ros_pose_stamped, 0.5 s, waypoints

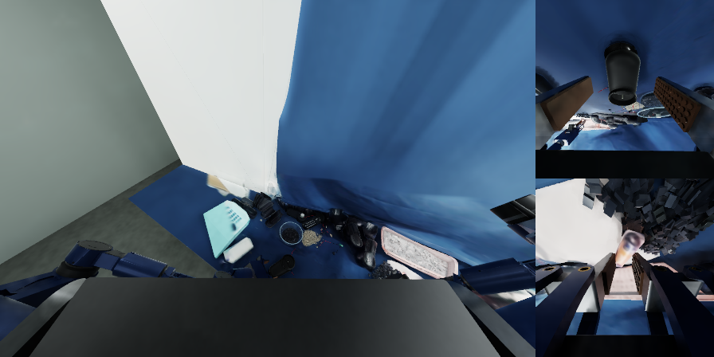R 208 -672 38, 43 -58 -69, 80 60 0, 22. L 219 -27 82, 28 -49 -83, 87 49 1, 74. Base. Camera 20 1 896, 71 -1 -70, 0 -100 1
right_pose: {position: {x: 0.2082, y: -0.6720, z: 0.0381}, orientation: {x: 0.413, y: 0.822, z: -0.175, w: 0.351}}
right_gripper: {position: 0.0216}
left_pose: {position: {x: 0.2193, y: -0.0266, z: 0.0817}, orientation: {x: 0.483, y: 0.825, z: -0.146, w: 0.256}}
left_gripper: {position: 0.0736}
base: {forward: 0.0000, left: 0.0000, turn_left: 0.000}

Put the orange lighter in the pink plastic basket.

right_pose: {position: {x: 0.1958, y: -0.6574, z: 0.0589}, orientation: {x: 0.415, y: 0.823, z: -0.172, w: 0.348}}
right_gripper: {position: 0.0130}
left_pose: {position: {x: 0.2192, y: -0.0267, z: 0.0817}, orientation: {x: 0.483, y: 0.825, z: -0.146, w: 0.255}}
left_gripper: {position: 0.0753}
